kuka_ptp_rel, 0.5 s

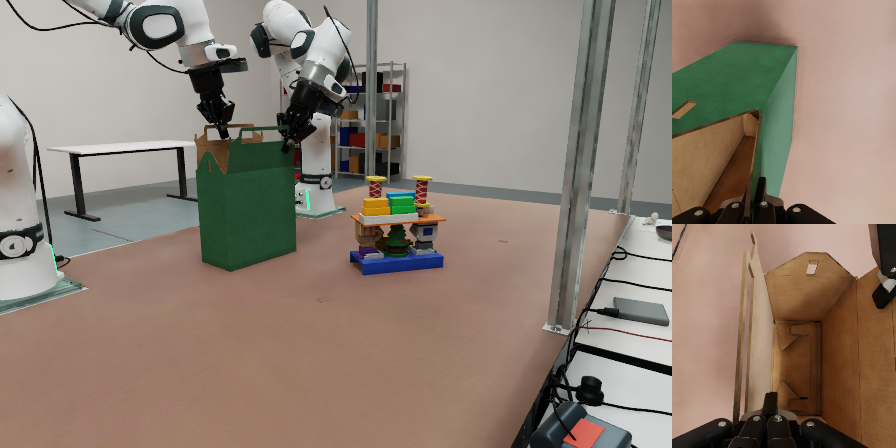R joints 62 -25 6 -141 10 133 -24, 161 -68 332, 2 30 -95, 100 -8 0, 0. L joints 34 -23 -77 -123 -56 113 -107, 281 31 296, -22 -40 -89, 98 -7 -21, 4. Camera 1120 -907 397, -57 79 -24, 81 58 0

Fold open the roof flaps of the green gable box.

R: PTP_REL {A1 1.04, A2 -1.59, A3 3.15, A4 -1.12, A5 0.62, A6 -0.03, A7 3.73}
R: GRIP(0.4)
L: PTP_REL {A1 26.00, A2 2.09, A3 -21.98, A4 7.30, A5 -0.39, A6 -9.37, A7 -1.84}
L: GRIP(0.0)
